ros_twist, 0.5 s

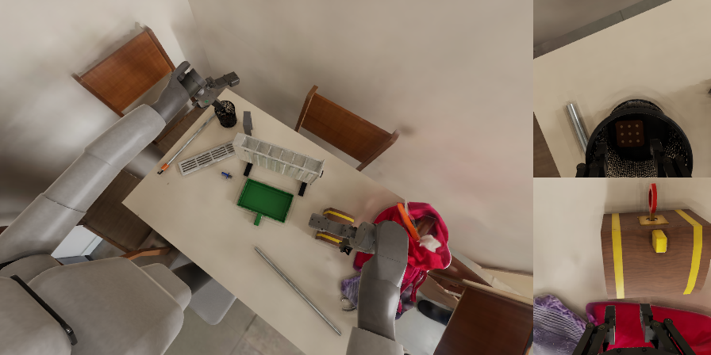R 488 -382 162, 3 -7 -100, 97 24 1, 24. L 678 305 82, 35 -2 -94, -29 -95 -9, 42. Camera 353 -161 871, 22 16 -96, 58 -81 0

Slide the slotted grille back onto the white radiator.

right_twist: {linear: {x: 0.000, y: 0.000, z: 0.000}, angular: {x: 0.00, y: 0.00, z: 0.00}}
right_gripper: {position: 0.023}
left_twist: {linear: {x: -0.037, y: -0.013, z: 0.076}, angular: {x: -0.04, y: -0.05, z: -0.04}}
left_gripper: {position: 0.049}
